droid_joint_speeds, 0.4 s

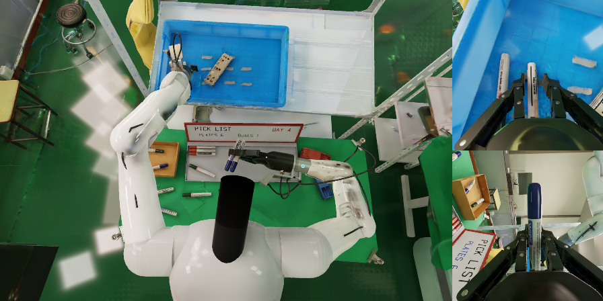R joints 55 -41 -31 67 -30 -80 -105, 346 -19 325, 17 98 0, -1 0 100, 16. L joints -131 77 96 -49 114 60 -147, 758 186 305, 72 5 -69, 19 -97 14, 32. Camera 32 10 1247, 33 -1 -94, 1 -100 1

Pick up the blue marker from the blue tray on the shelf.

[0.00, 0.00, 0.00, 0.00, 0.00, 0.00, 0.00, 1.00, 0.00, -0.01, 0.00, -0.04, 0.01, 0.00, -0.02, 1.00]
